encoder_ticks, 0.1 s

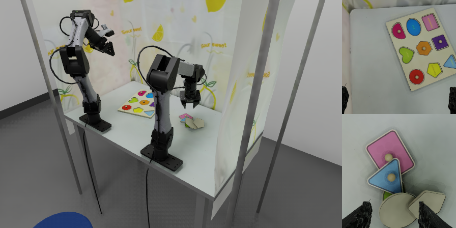R joints 7 89 63 -48 -9 -33, 323 -164 106, 24 18 -95, 65 -76 2, 45. L joints 38 67 95 -91 26 37, 207 300 338, 58 -10 -81, -12 -99 4, 93. Camera -633 -763 787, 67 51 -54, 60 -80 0
2127,3066,2770,1500,1947,1672,45,2484,2814,3134,1007,2348,2474,93

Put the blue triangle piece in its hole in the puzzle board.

2144,3099,2780,1512,1960,1668,44,2492,2815,3158,1042,2365,2467,94
